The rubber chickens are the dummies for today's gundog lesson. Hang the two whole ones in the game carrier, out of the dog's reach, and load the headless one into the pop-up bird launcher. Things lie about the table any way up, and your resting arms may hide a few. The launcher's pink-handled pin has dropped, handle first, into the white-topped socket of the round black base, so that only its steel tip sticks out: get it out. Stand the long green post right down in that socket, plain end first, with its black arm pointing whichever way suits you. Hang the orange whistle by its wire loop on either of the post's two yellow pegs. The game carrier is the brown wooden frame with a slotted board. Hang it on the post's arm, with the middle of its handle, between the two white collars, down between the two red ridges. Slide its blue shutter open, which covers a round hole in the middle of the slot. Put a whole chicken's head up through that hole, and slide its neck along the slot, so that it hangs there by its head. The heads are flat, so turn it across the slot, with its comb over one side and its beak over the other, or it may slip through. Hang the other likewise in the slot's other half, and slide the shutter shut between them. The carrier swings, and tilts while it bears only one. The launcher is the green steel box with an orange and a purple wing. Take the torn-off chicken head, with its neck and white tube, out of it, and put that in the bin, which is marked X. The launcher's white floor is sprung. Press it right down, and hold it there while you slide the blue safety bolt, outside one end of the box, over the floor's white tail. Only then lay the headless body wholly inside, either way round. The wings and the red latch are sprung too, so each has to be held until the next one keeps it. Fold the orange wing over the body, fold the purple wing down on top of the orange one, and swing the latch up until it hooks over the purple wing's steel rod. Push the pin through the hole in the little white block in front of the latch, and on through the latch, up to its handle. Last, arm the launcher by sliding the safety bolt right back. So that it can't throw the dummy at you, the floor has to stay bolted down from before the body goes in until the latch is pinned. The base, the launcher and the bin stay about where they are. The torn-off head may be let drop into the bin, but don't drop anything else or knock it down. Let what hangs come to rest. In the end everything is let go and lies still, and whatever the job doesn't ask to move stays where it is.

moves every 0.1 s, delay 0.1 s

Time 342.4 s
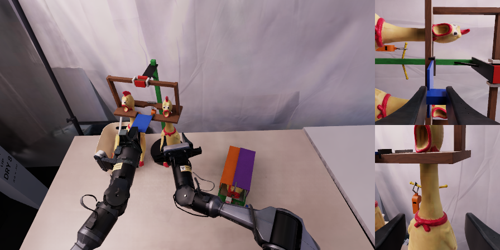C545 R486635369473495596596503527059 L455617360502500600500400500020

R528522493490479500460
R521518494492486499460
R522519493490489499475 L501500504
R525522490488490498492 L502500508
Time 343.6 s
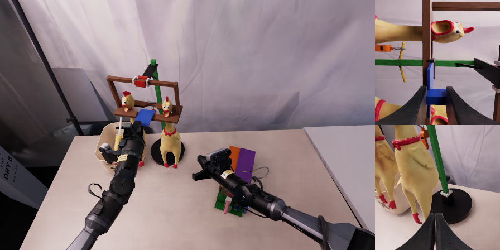C545 R509653356444535575583523551000 L456617367502500600499400500020

R517517471483497500500 L503500511
R515515474485498500500 L503500510
R515515472483498500500 L503500510
R517516468482499499500 L503500511
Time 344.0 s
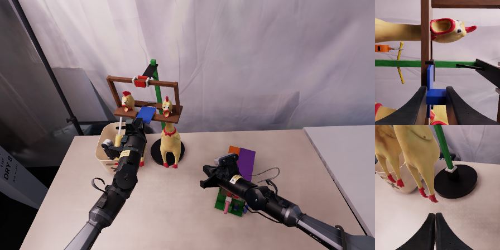C545 R513657347441546566581532550000 L457617371502500600499400500020

R516516471484499498500 L503500510
R519519470484500496500 L503500510
R520521468484500495500 L503500511
R520519470485500495500 L503500510
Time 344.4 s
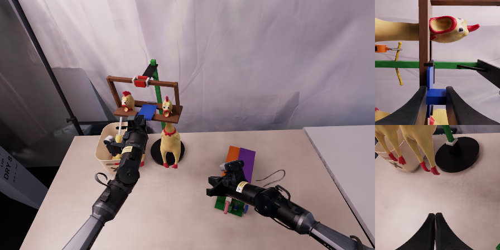C545 R519662337442559556581538545000 L458616374502500600499400500020

R522522471484501494500 L502500506
R525524471484502492500 L501501503
R523522476486503493500 L501501501
R526525478485505491500
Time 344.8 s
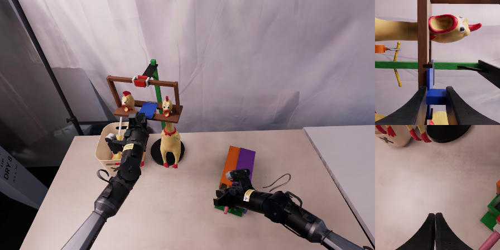C545 R525668328447571546584539537000 L458616376502500600499400500020

R529528480485506489500
R525523485488506490500
R528525489488508489500
R531528492488510487500
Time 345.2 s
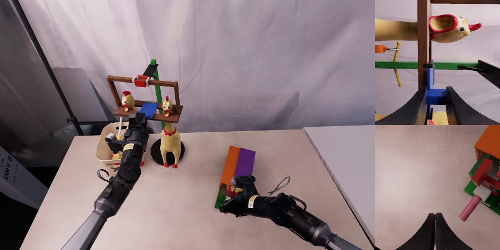C545 R533675323458582538590534527000 L458616376502500600499400500020

R525522495491508490500
R526527499491510488500
R528532503490511486500
R531538508489514484500
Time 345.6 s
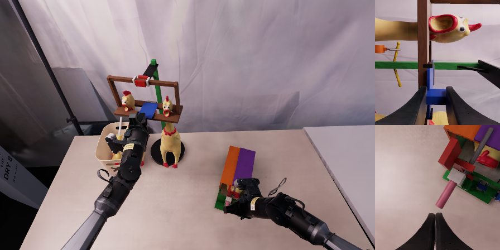C545 R540681323472590535596524515000 L458616376502500600500400500020

R529538509490514484500
R524532508492512487500
R519527508494510490500
R515524507495508492500
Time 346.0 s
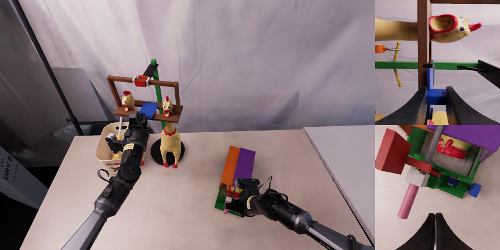C545 R547691326490595530599511500000 L458616376502500600500400500020

R513521507496506493500
R510517507497505494500
R508514506498504495500
R506512506499504497500
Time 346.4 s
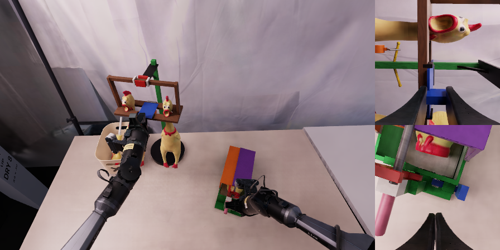C545 R550697328498596526600504496000 L458616376502500600500400500020

R505510507500504497500
R505509506500503497500
R505509506499503497500
R504508505499502498500
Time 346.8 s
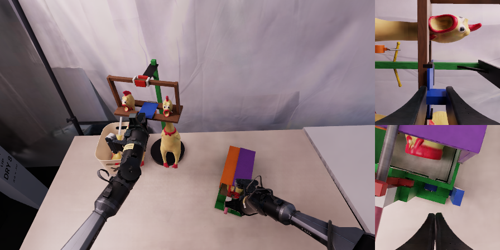C545 R551699329502597526600500492000 L458616376502500600500400500020

R503506504
R502503504
R502502504
R502502503
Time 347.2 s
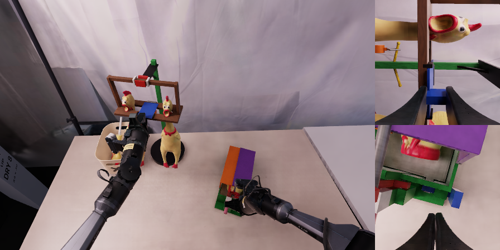C545 R551701329503597525600499491000 L458616376502500600500400500020

R502501503
R502501503
R501501502
hold
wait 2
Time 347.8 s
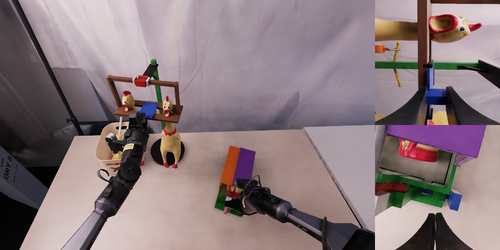C545 R552701330504597525600499491000 L458616376502500600500400500020

hold
L500500500
L500499499498500501490
L500499499498500501521
L500499499499501500521
L500499499500500500515
L496492496
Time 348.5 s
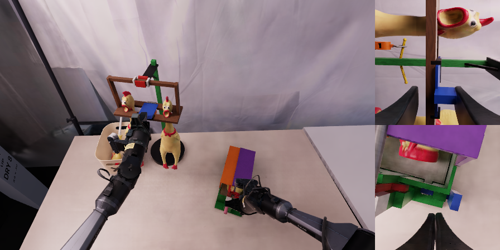C545 R552701330504597525600499491000 L460619376505504600500400504039

L495492496
L494493497
L495493497
L497493497
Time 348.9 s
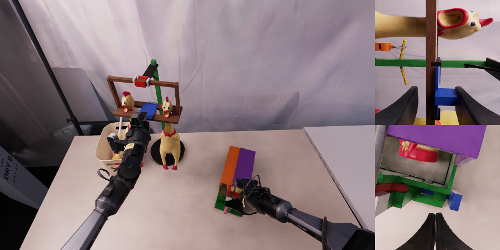C545 R552701330504597525600499491000 L459618376504503600501400503039

R501506503 L498495489
R502513505 L498498482
R502518506 L499500475
R503521505 L499501472
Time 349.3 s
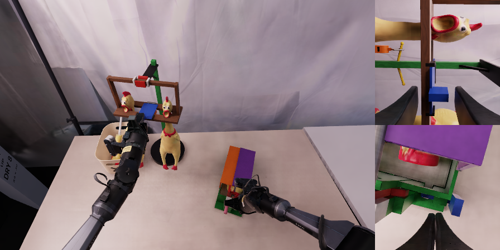C545 R551704332503597526600499490000 L458617371502502600501400502039

R505519502500501499500 L499501466
R507515500 L499501464
R506510498 L500501472
R507506496 L500502476
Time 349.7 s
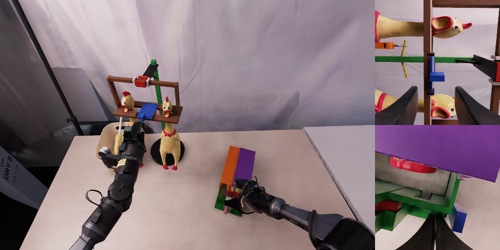C545 R552708334504596527599499490000 L457616360502501600500400501039

R507504495 L501502479
R507504494 L501502480498501500500
R506503494 L501502483
R505501495 L501502487
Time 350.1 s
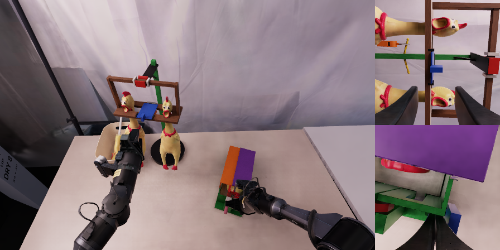C545 R554709333504596526599499489000 L457616353502502600500400502039

R504500496 L502503492
R506500495 L503502496
R509500494 L503502499
R509500493 L503502500
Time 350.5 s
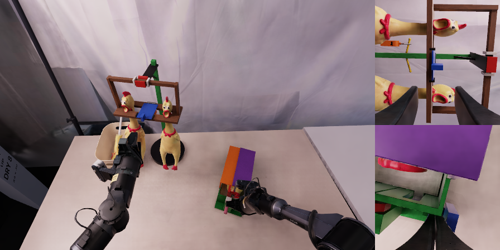C545 R554709333503596527599499489000 L457616351502502600500400502039

R511501492 L503502500
R512501491 L503502500
R512501491 L503501500
R509502492 L503500500
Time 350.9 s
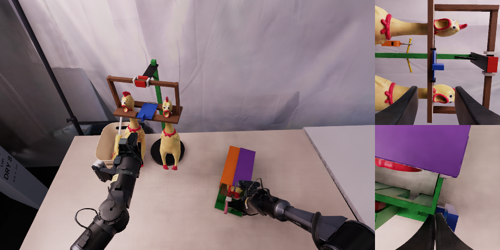C545 R556709333503596527599500490000 L457617351502503600500400503039

R507502493
R506502493
R506502493
R506502493
R506502493
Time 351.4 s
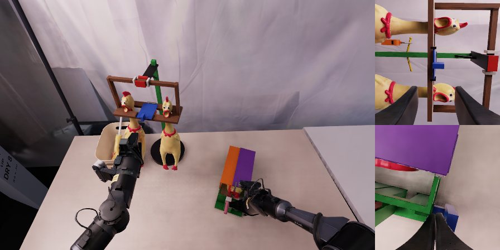C545 R557709333503596527599500490000 L457617351503503600500400503039

R505502494
R503501495
R501500497
hold
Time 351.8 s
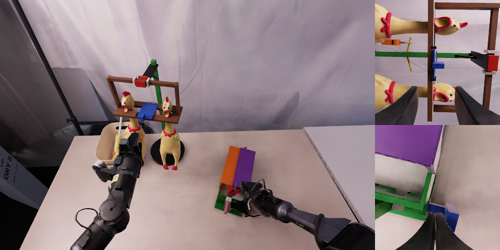C545 R558709332503596527599499490000 L457617351503503600500400503039

hold
hold
hold
R495495500
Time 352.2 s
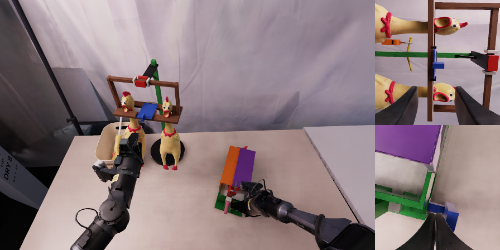C545 R558709332503596527599499490000 L457617351503503600500400503039

R489490501
R490476497
R491463495
R500458488501500502530
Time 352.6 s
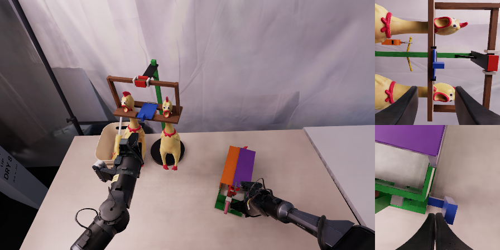C545 R558706330506597525599497489000 L457617351503503600500400503039

R509459482501500502530
R518463476501499501519
R525466473
R518479482
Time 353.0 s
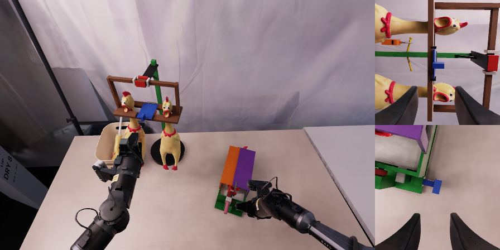C545 R563691322504597526599499489029 L457617351503503600500400503039

R509491491
R500497500
R498498503
R498498503
